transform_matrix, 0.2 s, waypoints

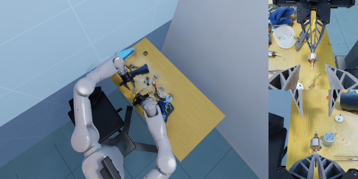R 415 280 92, 3 69 -72, 100 -4 0, 2. L 416 342 119, 0 -74 -67, -100 0 0, 35. Camera 259 83 1136, 16 23 -96, 81 -59 -1
right matrix: 0.031 0.999 0.031 0.415 0.722 -0.043 0.691 0.280 0.691 0.001 -0.723 0.092; gripper: 0.002
left matrix: -0.005 -1.000 -0.001 0.416 -0.672 0.004 -0.740 0.342 0.740 -0.003 -0.672 0.119; gripper: 0.035

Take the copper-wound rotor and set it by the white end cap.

right matrix: 0.028 0.999 0.029 0.415 0.720 -0.040 0.693 0.281 0.693 0.001 -0.721 0.093; gripper: 0.000
left matrix: -0.003 -1.000 -0.005 0.415 -0.672 0.006 -0.740 0.341 0.740 0.001 -0.672 0.118; gripper: 0.034
